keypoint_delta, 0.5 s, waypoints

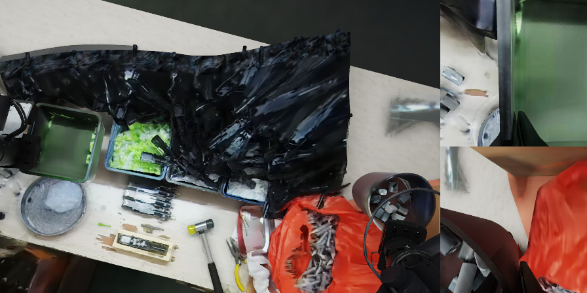R 460 673 8, 48 77 41, -2 48 -87, 13. L -301 759 173, 13 97 23, 99 -12 -9, 3. Camera 890, 13 96 25, 99 -13 0

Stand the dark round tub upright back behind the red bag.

R526536547511497491505495502 L504549518491506473500505472
